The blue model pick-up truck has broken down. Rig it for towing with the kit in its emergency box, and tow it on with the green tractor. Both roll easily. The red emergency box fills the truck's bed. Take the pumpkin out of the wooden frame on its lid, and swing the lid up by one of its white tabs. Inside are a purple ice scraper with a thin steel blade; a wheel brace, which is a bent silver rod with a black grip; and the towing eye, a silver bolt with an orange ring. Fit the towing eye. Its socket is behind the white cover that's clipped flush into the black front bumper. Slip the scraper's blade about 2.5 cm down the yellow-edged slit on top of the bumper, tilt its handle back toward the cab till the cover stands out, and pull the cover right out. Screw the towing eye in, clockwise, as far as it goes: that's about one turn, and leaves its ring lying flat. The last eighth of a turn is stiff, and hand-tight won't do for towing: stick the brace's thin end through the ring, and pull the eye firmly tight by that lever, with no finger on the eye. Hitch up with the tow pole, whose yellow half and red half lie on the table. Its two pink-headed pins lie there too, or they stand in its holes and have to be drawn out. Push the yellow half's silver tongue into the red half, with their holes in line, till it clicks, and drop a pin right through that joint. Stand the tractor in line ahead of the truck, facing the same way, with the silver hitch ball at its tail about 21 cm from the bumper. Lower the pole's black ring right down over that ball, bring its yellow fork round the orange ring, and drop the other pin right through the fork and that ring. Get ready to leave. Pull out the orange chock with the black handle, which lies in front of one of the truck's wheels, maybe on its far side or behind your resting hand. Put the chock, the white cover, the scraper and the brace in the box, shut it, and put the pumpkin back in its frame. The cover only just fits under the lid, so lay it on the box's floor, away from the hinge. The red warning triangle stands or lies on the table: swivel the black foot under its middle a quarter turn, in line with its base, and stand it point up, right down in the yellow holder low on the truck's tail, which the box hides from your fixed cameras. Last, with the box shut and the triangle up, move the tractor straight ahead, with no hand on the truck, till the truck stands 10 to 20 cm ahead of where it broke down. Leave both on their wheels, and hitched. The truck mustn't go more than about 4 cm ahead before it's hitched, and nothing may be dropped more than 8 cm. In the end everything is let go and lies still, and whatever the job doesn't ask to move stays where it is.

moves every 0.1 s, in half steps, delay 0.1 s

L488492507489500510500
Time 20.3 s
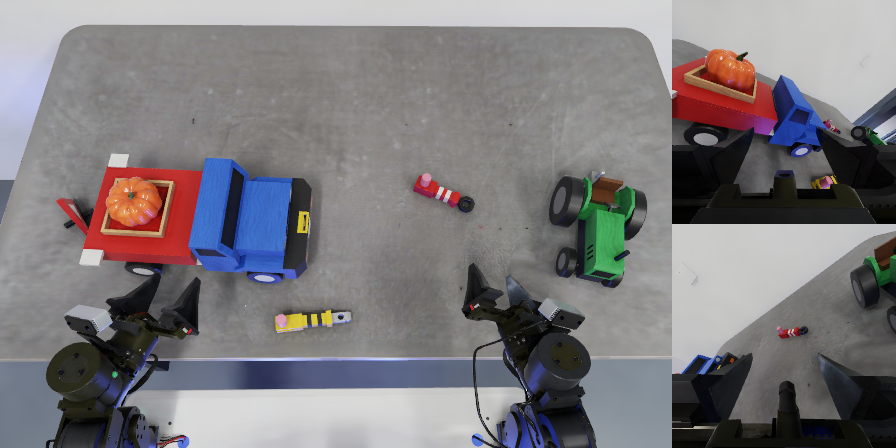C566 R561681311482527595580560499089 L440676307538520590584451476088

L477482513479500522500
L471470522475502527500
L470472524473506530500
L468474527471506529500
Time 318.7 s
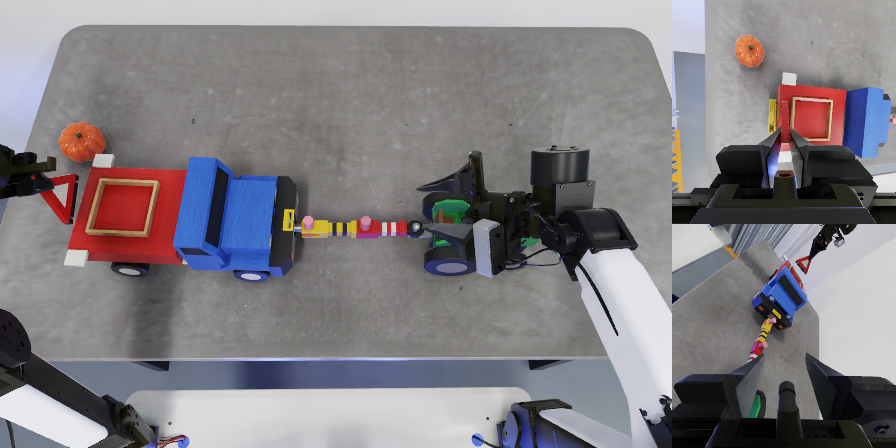C566 R531655325420552531480429567056 L390662338517594528598482502010

R554530512468528479500 L468568508491512532491
R547524509473524482500 L480554506492510526491
R551528507472526481506 L492536504496506517491
R559530508469530477506 L504532501500504512491
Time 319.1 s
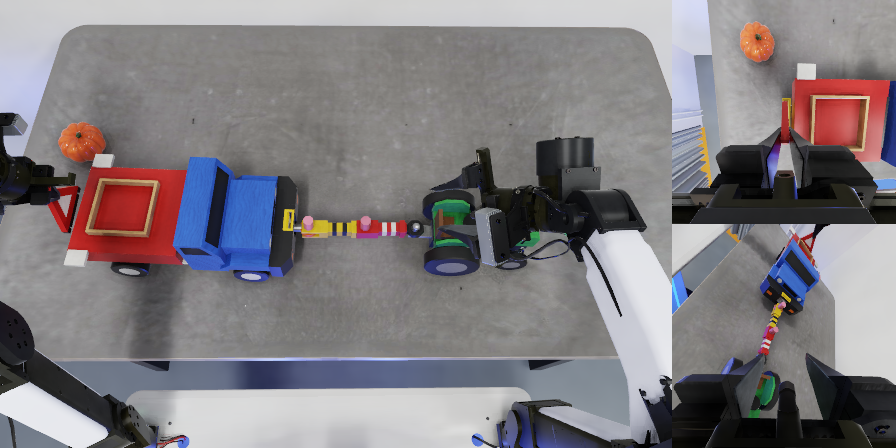C566 R537660327430565530478441578057 L387673339506597523600495498010

R566536509465532473506 L504518501500504507491
R567536508464534471500 L492504502502504508491
R568536506463536473500 L486498500502502508491
R569534504464536474500 L487498498500504507491
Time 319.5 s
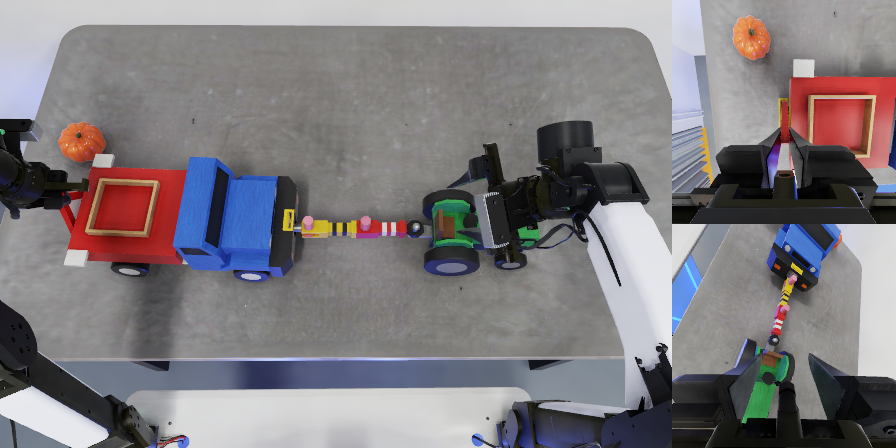C566 R546666329447580526479458588064 L389676339504597523600496497010

R567534503465536473506 L488498500501504506491
R568532502465534473506 L489498498499504504491
R564530501467534474505 L489498498
R558524500472532477500 L494498498
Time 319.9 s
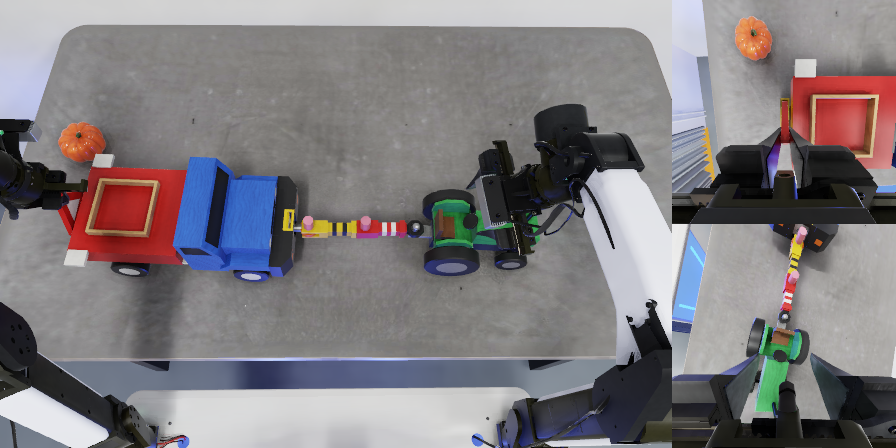C566 R556672331464592516486478596070 L389676339503597523600498497010

R550520497477530480500
R537510495484524487500
R532508495487522491500
R534508496487522491500
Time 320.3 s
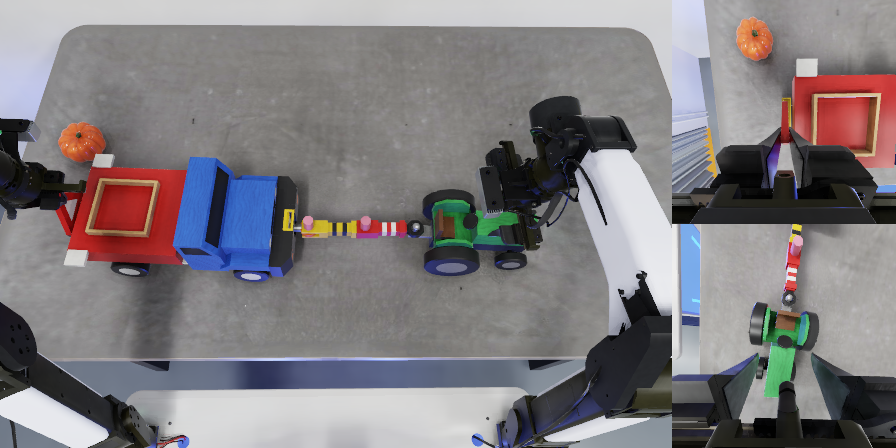C566 R562675331475596509491489599071 L388676339502597523600498496010

R534510496486522488500
R532510495486520488500
R531508496488520490500
R531508496488520490500
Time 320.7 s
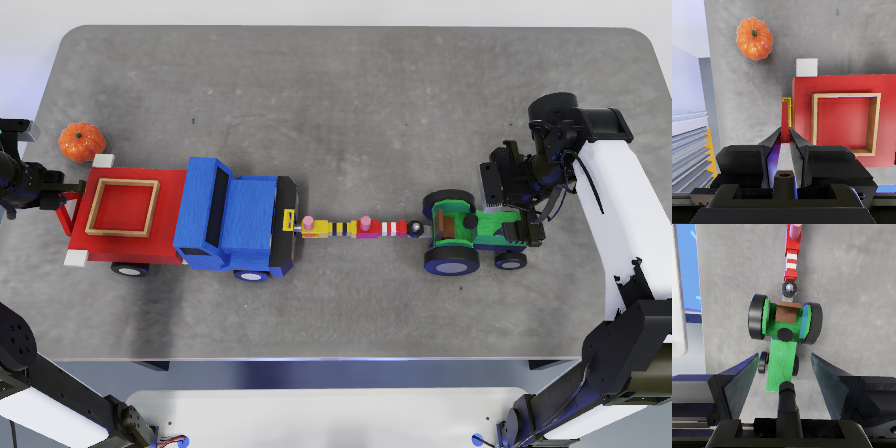C566 R565677332480598504495494600071 L388676339502597523600498496010

R529506495489520491500
R524504492492520495500
R520500492493518496500
R519500493495516497500
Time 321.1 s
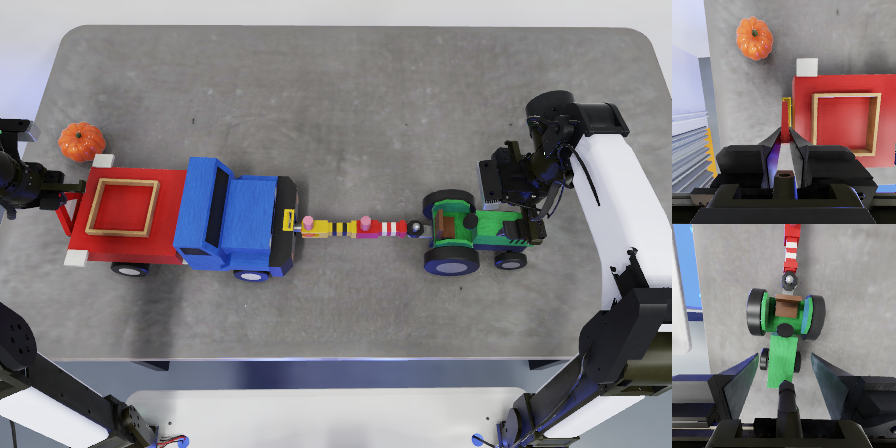C566 R566678332484599502497498600071 L388676339502597523600498496010

R518500495495514497500
R518500495495514497500
R516500494495514497500
R512500496497512498500
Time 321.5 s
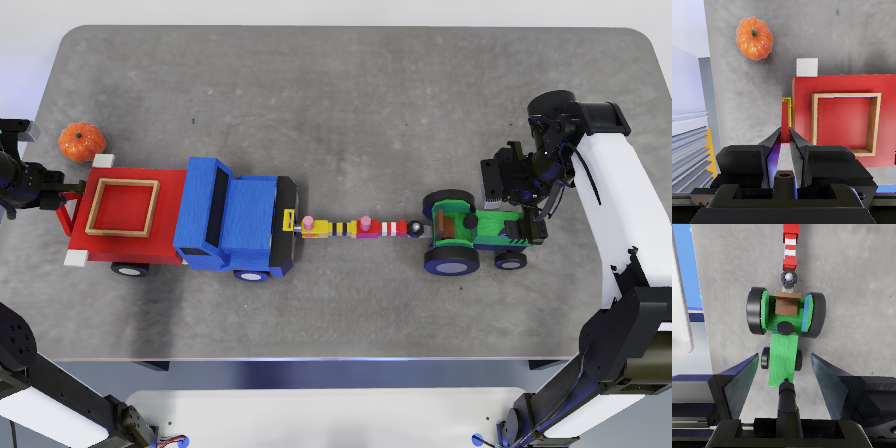C566 R567678332485599501500499600071 L388676339502597522600498496010

R507500497498508499500
R504498498
hold
hold
